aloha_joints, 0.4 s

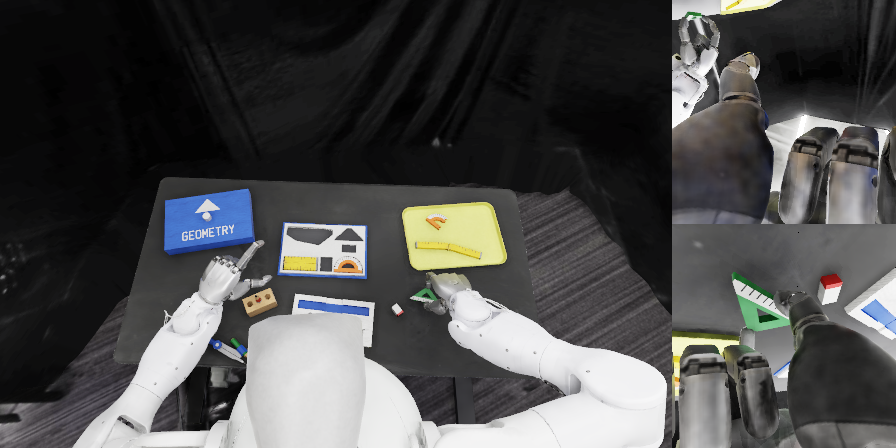R joints 99 -74 -48 112 -89 -12 -28, 375 -294 50, 3 14 -99, -97 24 0, 37, tips -47 -74 199, -46 -121 199, -22 -77 99, -3 -78 93, 16 -85 82. L joints 5 -49 64 95 -120 -44 26, 441 162 173, 62 -70 -35, 58 10 81, 94, tips -63 42 199, -66 152 196, -28 75 100, -8 77 94, 9 86 86. Camera 78 -28 1154, 43 -1 -90, -1 -100 0
[0.085, -0.848, 1.114, 1.661, -2.098, -0.768, 0.450, 0.98, -0.063, 0.042, 0.199, -0.066, 0.152, 0.196, -0.028, 0.075, 0.100, -0.008, 0.077, 0.094, 0.009, 0.086, 0.086, 1.725, -1.288, -0.836, 1.947, -1.560, -0.209, -0.480, 0.38, -0.047, -0.074, 0.199, -0.046, -0.121, 0.199, -0.022, -0.077, 0.099, -0.003, -0.078, 0.093, 0.016, -0.085, 0.082]

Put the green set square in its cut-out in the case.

[0.085, -0.848, 1.114, 1.661, -2.098, -0.768, 0.450, 1.00, -0.062, 0.043, 0.199, -0.066, 0.152, 0.196, -0.028, 0.075, 0.100, -0.008, 0.077, 0.094, 0.009, 0.086, 0.086, 1.711, -1.201, -0.808, 1.913, -1.513, -0.215, -0.498, 0.31, -0.047, -0.074, 0.199, -0.046, -0.121, 0.199, -0.022, -0.077, 0.099, -0.003, -0.078, 0.093, 0.016, -0.085, 0.082]
